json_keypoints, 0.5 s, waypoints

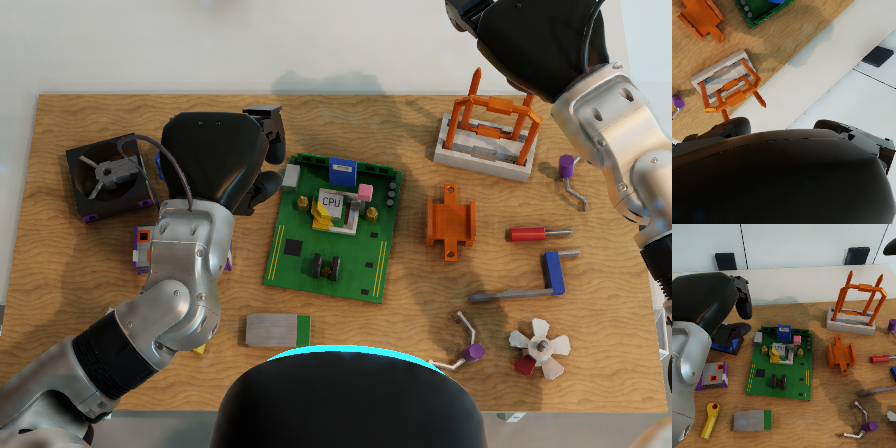R 423 -89 249, 38 25 -89, 47 78 42, 50, tips -32 53 137, -33 111 128, -56 40 57. L 347 97 142, 33 -32 -89, 92 -11 38, 6, tips -2 77 128, 3 89 131, 43 42 57. Camera 0 0 859, 38 4 -92, 9 -100 -1
{"right": {"points": [377.7, -119.3, 355.5, 407.0, -115.9, 234.0, 439.6, -61.6, 263.5], "thumb": [-31.5, 53.1, 136.7], "index": [-32.6, 111.1, 128.3], "middle": [-56.3, 40.4, 56.8]}, "left": {"points": [307.8, 134.7, 249.1, 359.5, 95.4, 147.3, 335.5, 98.4, 137.3], "thumb": [-1.5, 77.2, 127.8], "index": [2.6, 89.2, 130.5], "middle": [43.5, 42.1, 57.1]}}

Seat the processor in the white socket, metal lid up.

{"right": {"points": [378.3, -120.8, 355.3, 405.7, -118.1, 232.6, 441.1, -60.1, 264.9], "thumb": [-31.5, 53.4, 136.7], "index": [-32.1, 109.2, 128.2]}, "left": {"points": [310.0, 102.3, 183.2, 363.0, 65.3, 81.5, 341.5, 64.5, 73.2], "thumb": [-1.3, 76.4, 128.2], "index": [2.7, 89.9, 130.8]}}
